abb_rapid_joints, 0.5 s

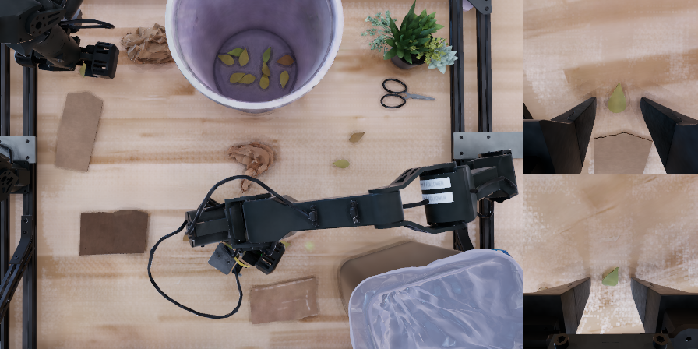R joints 9 133 97 -36 -21 -45, -137 30 12, -39 24 -89, -54 -84 1, 43. L joints 59 99 52 -47 1 -22, 218 325 14, -7 1 -100, -15 -99 0, 45. Camera -12 -25 856, 2 -1 -100, -1 -100 1
T_ROB_R: MoveAbsJ [8.7,132.5,97.2,-36.1,-20.6,-44.9], vmax, fine, tool0;
T_ROB_R: g_MoveTo 43.3;
T_ROB_L: MoveAbsJ [59.3,98.7,52.5,-47.4,1.5,-21.9], vmax, fine, tool0;
T_ROB_L: g_MoveTo 44.6;

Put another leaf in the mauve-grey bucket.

T_ROB_R: MoveAbsJ [8.4,132.7,96.8,-35.4,-20.8,-44.9], vmax, fine, tool0;
T_ROB_R: g_MoveTo 0.0;
T_ROB_L: MoveAbsJ [59.5,99.2,52.4,-47.2,1.5,-21.7], vmax, fine, tool0;
T_ROB_L: g_MoveTo 0.0;
